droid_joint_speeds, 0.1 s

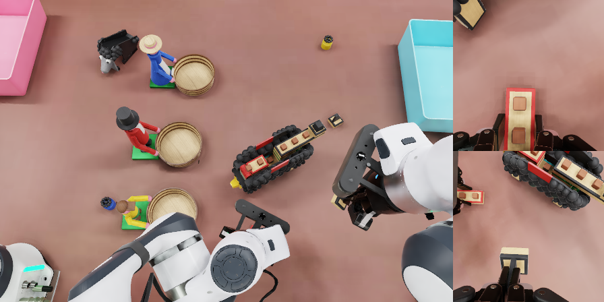R joints 18 -58 46 -165 48 120 -36, 156 -226 235, 10 17 -98, 89 -45 1, 6. L joints -133 42 43 -126 -41 158 -34, 95 -38 19, 22 -11 -97, -45 -89 0, 31. Camera -4 -1 896, 36 3 -93, 3 -100 -2

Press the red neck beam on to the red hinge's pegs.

[0.00, 0.00, 0.00, 0.00, 0.00, 0.00, 0.00, 1.00, 0.01, -0.01, -0.01, -0.01, -0.01, 0.02, 0.02, 1.00]
